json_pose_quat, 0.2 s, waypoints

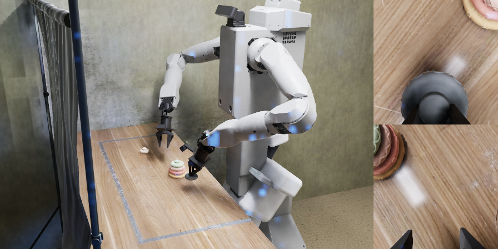R 438 -102 111, 22 38 -90, 85 -53 -1, 39. L 387 196 88, 27 -32 -91, -77 -64 0, 26. Camera 951 1708 915, -31 -89 -34, -94 33 0
{"right": {"position": [0.438, -0.102, 0.111], "rotation": [0.115, -0.852, -0.473, -0.193], "gripper": 0.039}, "left": {"position": [0.387, 0.196, 0.088], "rotation": [0.091, 0.885, -0.412, 0.197], "gripper": 0.026}}

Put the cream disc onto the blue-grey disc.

{"right": {"position": [0.448, -0.140, 0.108], "rotation": [0.103, -0.862, -0.456, -0.197], "gripper": 0.040}, "left": {"position": [0.390, 0.174, 0.100], "rotation": [0.096, 0.877, -0.424, 0.203], "gripper": 0.000}}
